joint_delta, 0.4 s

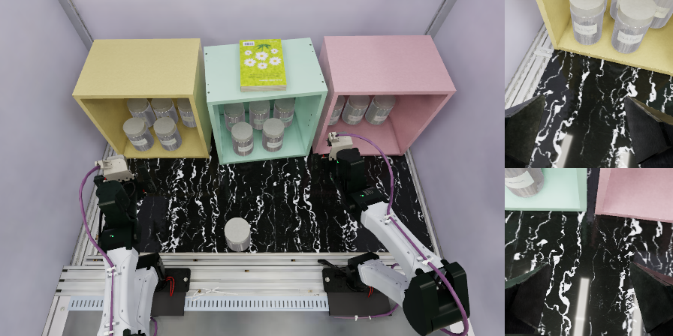R joints 18 61 38 -8 9 2, 323 -228 159, 85 10 -51, 14 -99 3, 86. L joints 13 33 25 -8 -2 0, 266 375 192, 93 24 -27, 25 -97 -1, 86. Camera -144 4 974, 49 1 -87, 0 -100 -1

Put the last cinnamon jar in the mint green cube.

R387413485391477504501 L500500500500500500501
